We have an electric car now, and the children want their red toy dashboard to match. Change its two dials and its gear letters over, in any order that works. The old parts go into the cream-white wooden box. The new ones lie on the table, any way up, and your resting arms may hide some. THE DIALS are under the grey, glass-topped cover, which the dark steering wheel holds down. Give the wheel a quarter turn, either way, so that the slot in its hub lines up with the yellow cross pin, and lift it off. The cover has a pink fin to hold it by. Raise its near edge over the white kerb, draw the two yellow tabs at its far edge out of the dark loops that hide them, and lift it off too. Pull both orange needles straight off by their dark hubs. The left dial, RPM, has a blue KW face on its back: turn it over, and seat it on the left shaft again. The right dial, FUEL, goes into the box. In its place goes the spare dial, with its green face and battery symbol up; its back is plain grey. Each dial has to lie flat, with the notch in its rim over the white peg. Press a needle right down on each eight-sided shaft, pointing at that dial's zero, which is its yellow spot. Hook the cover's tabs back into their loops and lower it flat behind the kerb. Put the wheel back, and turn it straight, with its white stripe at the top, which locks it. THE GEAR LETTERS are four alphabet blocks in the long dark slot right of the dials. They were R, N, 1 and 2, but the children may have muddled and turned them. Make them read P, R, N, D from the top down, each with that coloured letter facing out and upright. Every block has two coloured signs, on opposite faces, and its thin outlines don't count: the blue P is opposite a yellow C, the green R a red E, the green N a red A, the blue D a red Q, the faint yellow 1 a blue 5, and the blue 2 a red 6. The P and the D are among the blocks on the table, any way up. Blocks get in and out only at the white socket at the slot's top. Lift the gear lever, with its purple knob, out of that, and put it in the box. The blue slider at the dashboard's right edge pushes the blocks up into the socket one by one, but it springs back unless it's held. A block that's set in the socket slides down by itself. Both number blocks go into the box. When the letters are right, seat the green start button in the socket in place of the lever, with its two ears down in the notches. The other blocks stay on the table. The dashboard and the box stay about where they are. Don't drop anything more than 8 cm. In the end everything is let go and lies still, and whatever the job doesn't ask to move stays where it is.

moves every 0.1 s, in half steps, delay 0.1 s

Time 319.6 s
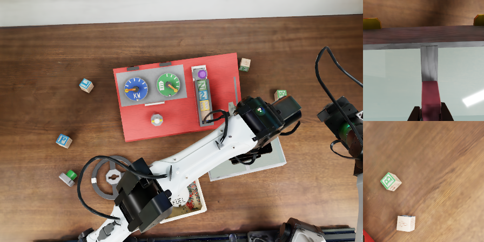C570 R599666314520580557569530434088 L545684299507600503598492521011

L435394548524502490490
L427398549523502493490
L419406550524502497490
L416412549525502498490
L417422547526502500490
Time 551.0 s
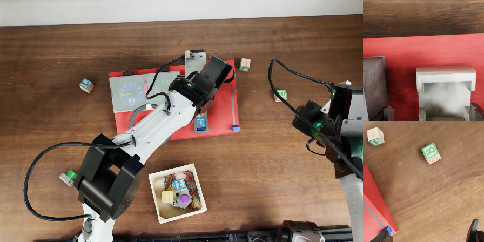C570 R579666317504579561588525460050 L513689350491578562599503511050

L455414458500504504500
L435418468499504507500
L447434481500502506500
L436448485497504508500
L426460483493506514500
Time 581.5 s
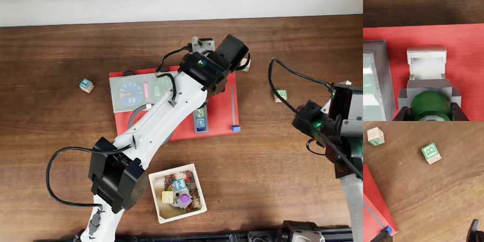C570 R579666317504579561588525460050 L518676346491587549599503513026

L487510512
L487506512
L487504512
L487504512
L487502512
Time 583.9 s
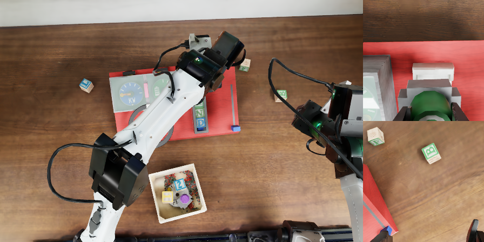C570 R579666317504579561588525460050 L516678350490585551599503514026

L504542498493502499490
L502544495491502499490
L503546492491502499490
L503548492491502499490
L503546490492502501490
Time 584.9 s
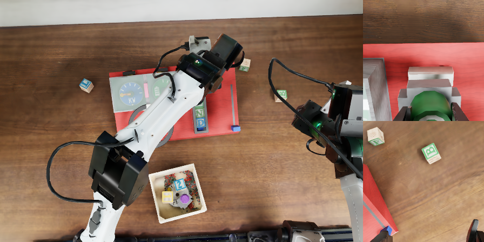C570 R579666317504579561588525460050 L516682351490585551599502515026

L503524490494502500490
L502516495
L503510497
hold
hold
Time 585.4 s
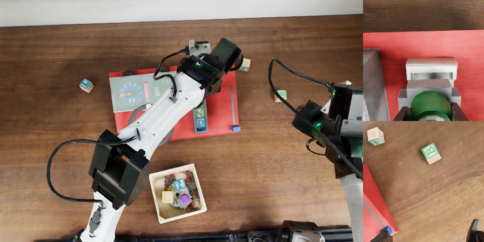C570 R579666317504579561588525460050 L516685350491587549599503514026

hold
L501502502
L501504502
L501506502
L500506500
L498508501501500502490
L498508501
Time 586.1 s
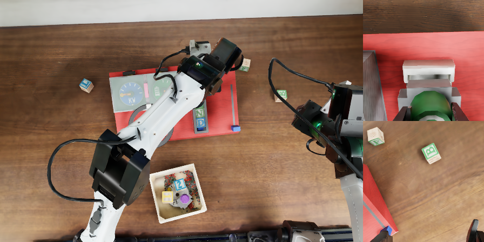C570 R579666317504579561588525460050 L517685351491587549599502514026

L498508501
L498506501502500504490
L498506501
L497504499
hold
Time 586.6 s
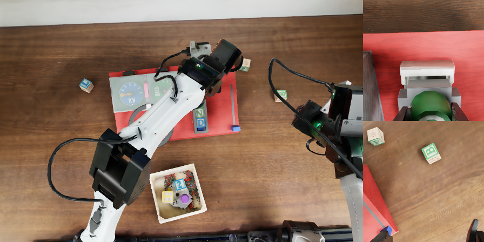C570 R579666317504579561588525460050 L517687351491587549599502513026

hold
hold
hold
hold
hold
hold
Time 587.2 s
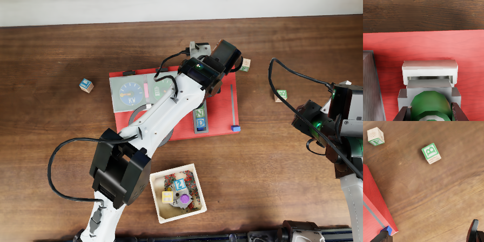C570 R579666317504579561588525460050 L516687351490586549599504514026

hold
hold
L497498503502500499490
L497500503506502500490
L497500503508502499490
L497492499508504499490
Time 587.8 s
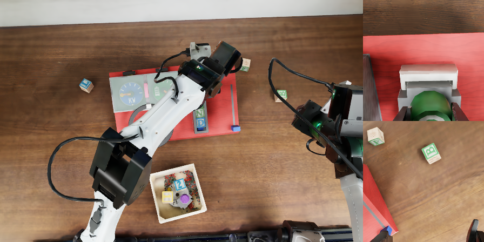C570 R579666317504579561588525460050 L516689352490585551599503513026

L496488495509504496490
L496490495509504496490
L497492497509502496490
L497492497509502496490
L497492497507502497490
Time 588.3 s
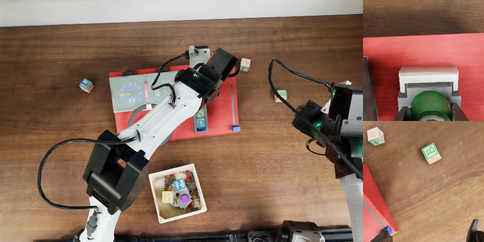C570 R579666317504579561588525460050 L516689352493582557599501512026

L497490497
L497490497
L497490497
L497490497
L497490497
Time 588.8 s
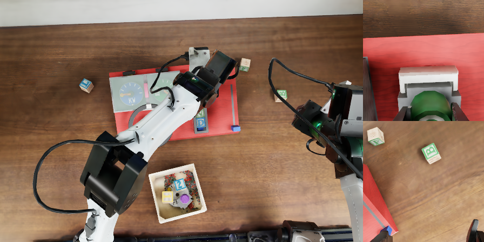C570 R579666317504579561588525460050 L516690352493581559599500511026

L498490496
L499490498
L499490498
L499490498
L499490498
L499490498
L499492498
L498494501
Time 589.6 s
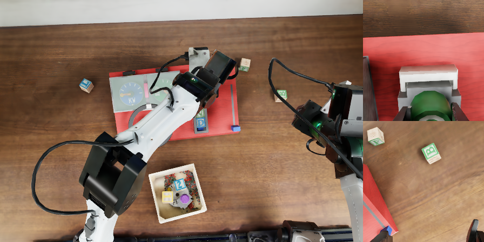C570 R579666317504579561588525460050 L516689351494581559599500511026

L498496501
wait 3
L499500503502498499490
L499502503506498498490
L497504503507498497490
L497506503508500499490
L498506505508500499490
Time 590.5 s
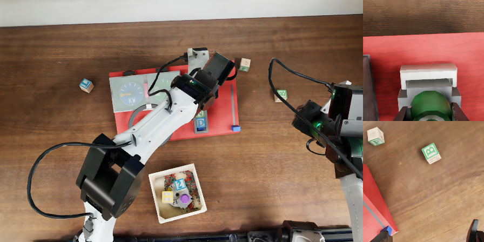C570 R579666317504579561588525460050 L516689351496579561599498511026

L498508505508498499490
L498506505506498500490
L498504505
L498504505
L498504505
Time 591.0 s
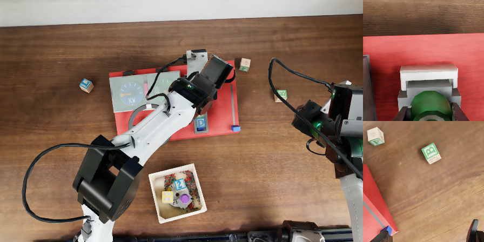C570 R579666317504579561588525460050 L516689351497577563599496510026

L498504505
L497504503
L499504503
L499504503
hold
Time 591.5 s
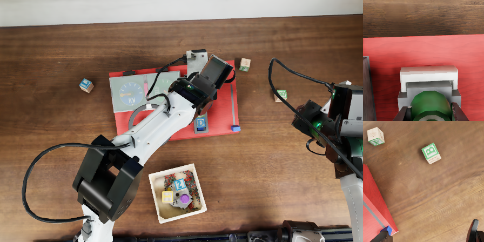C570 R579666317504579561588525460050 L516689351497577564599496510026

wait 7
L502502504
L502502506
L504502509
L506502510500496500490
L508502514
L510502515
L511502517
L514502518501496497490
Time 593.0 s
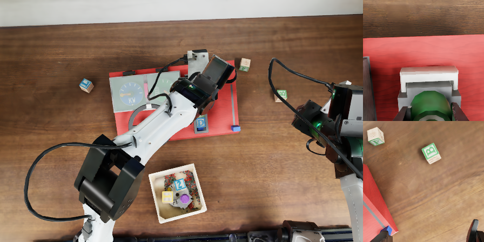C570 R579666317504579561588525460050 L516689352495577564599497511026

L515502522501494497490
L516502524500494496490
L519500525502494495490
L519500527501496493490
L520502528503496492490
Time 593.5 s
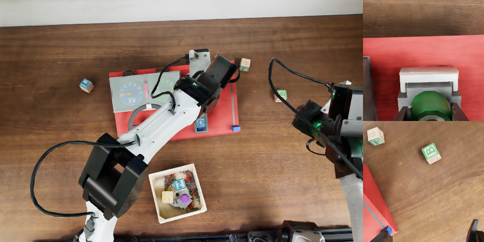C570 R579666317504579561588525460050 L516690352491577563599501513026

L523502530503496490490
L524502531504496490490
L525502535504496490490
L524502533504496488490
L524502533504496488490
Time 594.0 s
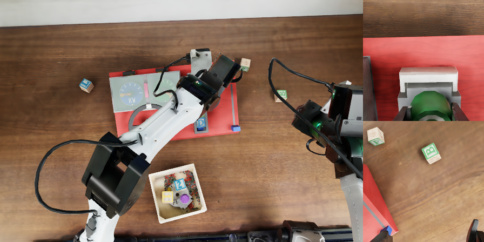C570 R579666317504579561588525460050 L517689352489578562599502514026

L524502531505498487490
L524502531505498487490
L524502531505498487490
L524502531505498487490
L524502531505498487490
L524502531505498487490
L524504531505498487490
L524502531505498487490
L524504531505498487490
L524502531505498487490
L524502531505498487490
L524500531505498487490
L522498532505498487490
L522494532505498487490
L522492532505498487490
L522492532505498487490
L522492532505498487490
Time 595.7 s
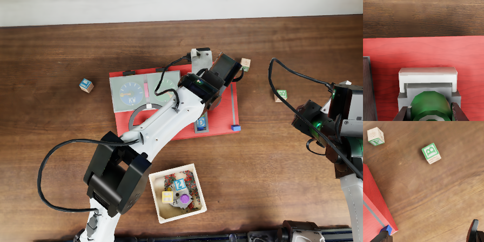C570 R579666317504579561588525460050 L517689352489578562599503515026

L522492532505498487490
L522492532505498487490
L522492532505498487490
L522492532507498486490
L522492532507498486490
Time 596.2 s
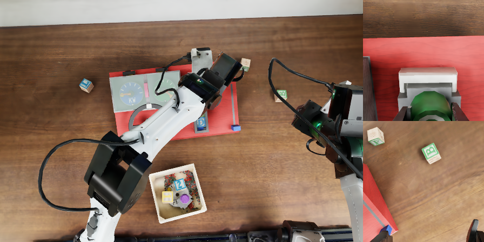C570 R579666317504579561588525460050 L517689352488578561599503515026

L522492532505498487490
L522492532505498487490
L522492532507498486490
L522492532507498486490
L521492530507498486490
L522492532507498486490
L522492532507498486490
L521492530507498486490
L521492530507498486490
L521492530507498486490
L521492530507498486490
L521492530507498486490
L525492535507498486490
L527492539507498486490
L531492544507498486490
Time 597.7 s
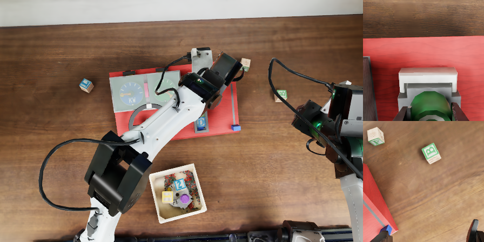C570 R579666317504579561588525460050 L517689352488578561599503515026

L533492545507500484490
L534492547507502484490
L536492546505502485490
L536492541505504485490
L534492536507504484490
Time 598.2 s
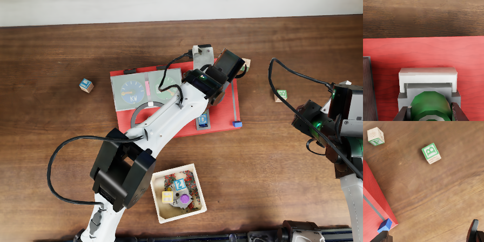C570 R579666317504579561588525460050 L517689355486578561598504518026

L528492527505506485490
L524492523505506485490
L524494521505506485490
L519494516505506485490
L517494510505506485490
L514494507503506486490
L514494507503506486490
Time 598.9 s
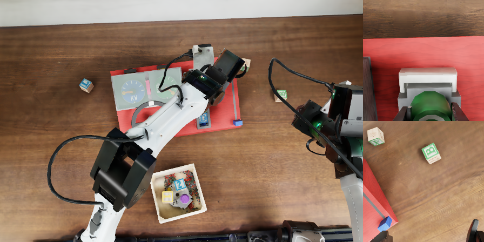C570 R579666317504579561588525460050 L518689355486577563598503518026

L516494507501506487490
L514494507499504487490
L516494507499504487490
L516492508499504487490
L516492508499504487490
L516494507499504487490
L516494507499504487490
L514494507499504487490
L516494507499504487490
L516494507499504487490
L516494507499504487490
L516494507499504487490
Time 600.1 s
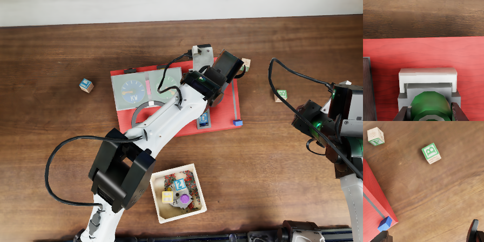C570 R579666317504579561588525460050 L517689355487576563598502517026

L522494511499504487490
L528494517499504487490
L534492521500504489490
L542492524502504488490
L548492528502504488490
L554492532504504488490
L553492528505506487490
L548494523505506487490
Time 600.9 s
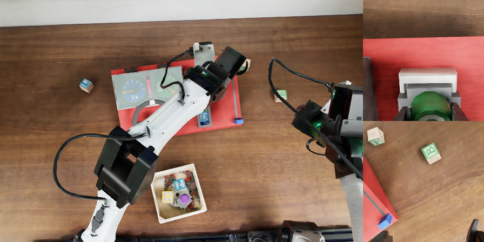C570 R579666317504579561588526460050 L518689357485578561598504519026

L539496512505508485490
L534496510505508485490
L528498506505508487490
L522498500504508488490
L517500495500508489490
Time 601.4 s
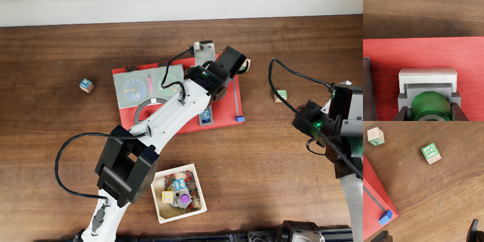C570 R579666317504579561588526460050 L519689358486576563598502519026

L512500493500508489490
L510500492498508490490
L510500492496508491490
L510500492496506491490
L510500492494506491490
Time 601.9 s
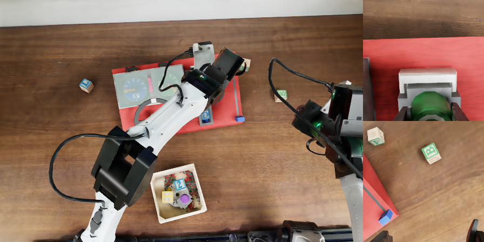C570 R579666317504579561588526460050 L519690358488575565598500518026

L510500492494506491490
L510500494494506491490
L510500492494506491490
L510500494495506493490
L510500494495504493490
L511500491495504493490
L510500494495504493490
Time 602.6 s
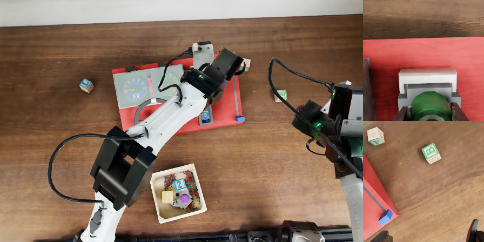C570 R579666317504579561588526460050 L518690358489575565598499518026

L510500494498504494490
L510498494498504494490
L510500492498504494490
L508500493
L509500494
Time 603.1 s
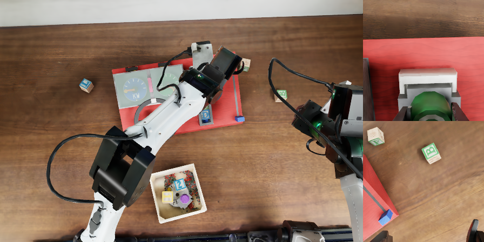C570 R579666317504579561588526460050 L518690358490576564598498517026

L509500494
L509500494
L507500495
L505500496
L503500497
